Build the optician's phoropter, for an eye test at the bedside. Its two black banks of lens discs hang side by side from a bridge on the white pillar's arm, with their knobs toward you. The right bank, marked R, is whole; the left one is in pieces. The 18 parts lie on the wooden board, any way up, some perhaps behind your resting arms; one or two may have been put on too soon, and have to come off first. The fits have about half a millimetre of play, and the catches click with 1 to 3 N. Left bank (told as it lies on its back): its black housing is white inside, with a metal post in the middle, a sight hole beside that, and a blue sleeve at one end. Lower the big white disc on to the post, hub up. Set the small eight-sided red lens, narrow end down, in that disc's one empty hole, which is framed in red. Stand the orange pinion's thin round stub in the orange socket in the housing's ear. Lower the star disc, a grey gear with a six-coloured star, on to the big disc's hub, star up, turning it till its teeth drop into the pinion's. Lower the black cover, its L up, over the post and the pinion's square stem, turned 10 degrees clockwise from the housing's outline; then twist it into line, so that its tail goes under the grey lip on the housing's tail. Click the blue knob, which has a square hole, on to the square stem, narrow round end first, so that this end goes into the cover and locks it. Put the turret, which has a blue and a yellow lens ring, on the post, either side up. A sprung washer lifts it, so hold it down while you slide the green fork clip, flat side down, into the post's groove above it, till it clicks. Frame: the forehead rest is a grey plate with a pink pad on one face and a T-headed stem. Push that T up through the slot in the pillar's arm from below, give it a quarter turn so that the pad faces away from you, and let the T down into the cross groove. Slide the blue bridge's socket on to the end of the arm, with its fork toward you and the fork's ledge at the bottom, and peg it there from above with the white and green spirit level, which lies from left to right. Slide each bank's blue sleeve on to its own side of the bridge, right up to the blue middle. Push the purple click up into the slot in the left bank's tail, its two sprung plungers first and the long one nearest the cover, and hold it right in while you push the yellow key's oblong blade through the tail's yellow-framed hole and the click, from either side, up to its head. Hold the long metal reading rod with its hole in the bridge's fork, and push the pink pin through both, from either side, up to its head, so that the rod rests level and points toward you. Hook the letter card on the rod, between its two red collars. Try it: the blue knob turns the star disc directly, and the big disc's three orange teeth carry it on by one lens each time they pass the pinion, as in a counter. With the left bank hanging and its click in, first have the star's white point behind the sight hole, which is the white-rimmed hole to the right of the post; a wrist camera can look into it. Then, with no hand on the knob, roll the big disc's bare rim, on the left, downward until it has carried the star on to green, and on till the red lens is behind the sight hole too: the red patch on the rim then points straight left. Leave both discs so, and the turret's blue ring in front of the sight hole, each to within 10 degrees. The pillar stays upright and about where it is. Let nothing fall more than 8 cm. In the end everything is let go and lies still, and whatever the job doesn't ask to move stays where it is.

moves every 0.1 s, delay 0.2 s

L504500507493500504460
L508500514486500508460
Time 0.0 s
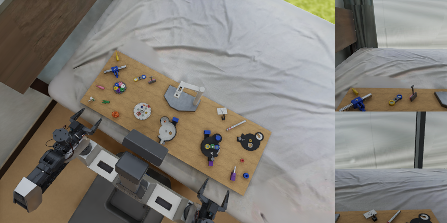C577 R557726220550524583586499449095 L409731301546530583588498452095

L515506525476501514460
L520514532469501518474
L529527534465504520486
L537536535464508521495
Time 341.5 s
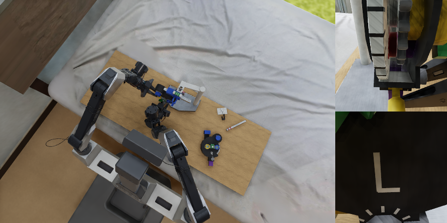C577 R500781332544544578588497453024 L487774338577550461456498410014

hold
hold
hold
L499499500
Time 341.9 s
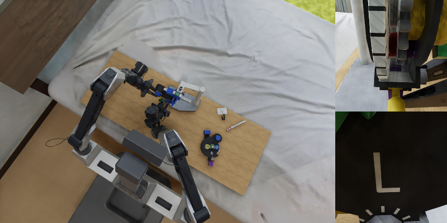C577 R500781333544544579588497453024 L487774338577551461456498410014

L497499501
L496498500500502498490
L496498499499503498490
R503501500 L498499499
R504501500
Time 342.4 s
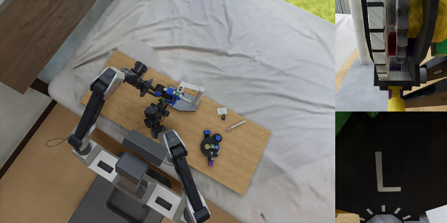C577 R499781333543543579588498453024 L486774338577550461455499411014

R504501500
R504501500 L500499498
R504501500 L500499498
R504501500
R504501500
R504501500
R503501500 L502499498
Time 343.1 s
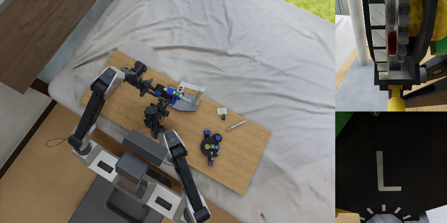C577 R498781333543543579589498454023 L486774338577549459454499411014

R503501500 L505499496
R503501500 L507499495501500500490
R502501500 L508499494
L508499494
L509499493501501500490
L510499493
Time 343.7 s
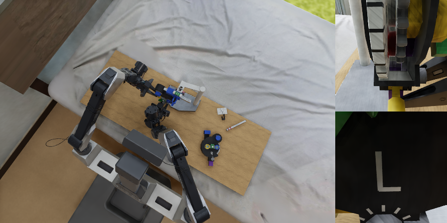C577 R499781333543544579588496453023 L487774338577550461455499411014

R498499500 L510498492
R498499500 L500500500500500500490
R497499500
R498499500
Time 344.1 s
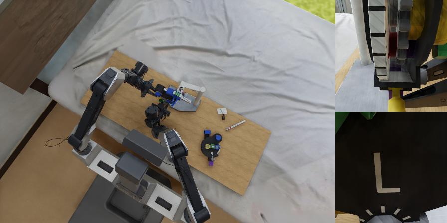C577 R500781333544544579588496453023 L487774338577550461456498410014

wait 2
L503500498
L505500497501501500490
L506500496502502500490
L507500496
L508500495
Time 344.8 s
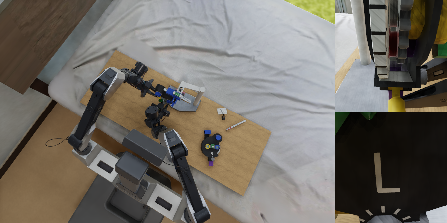C577 R499781332544544579588497453024 L487774338577550461456498410014

L509500494
L510500493
R498499501 L500500500500500500490
R498499500
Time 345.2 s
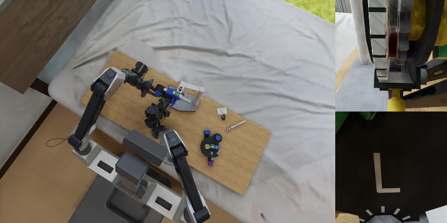C577 R500782332544544579588496453024 L487774337577551461456498410014

R498499500
hold
hold
L503500499
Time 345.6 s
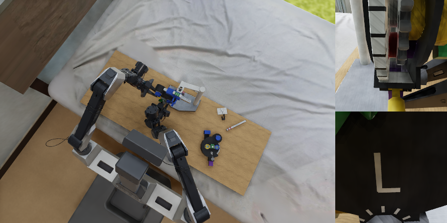C577 R500781332544544579588497453024 L487774337577551461456498410014

L504498498501501499490
L505498498502502498490
L506497497502502498490
L507498497
L508498496
L509498495
L511498495
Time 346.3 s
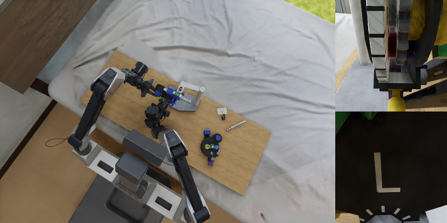C577 R499781332544544579588497453024 L487774337577551461456499410014

L500500500500500500490
L500500500
L500500500
hold
